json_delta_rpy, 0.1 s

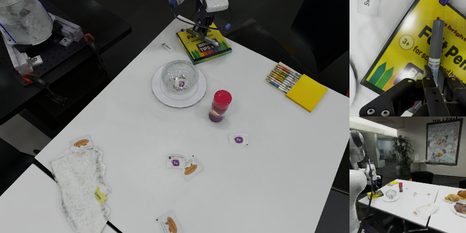R 444 422 39, -1 2 -100, -16 99 2, 14. Camera 801 -134 653, -30 34 -89, 74 67 1

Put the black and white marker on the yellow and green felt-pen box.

{"arm": {"grip": 0.00}}
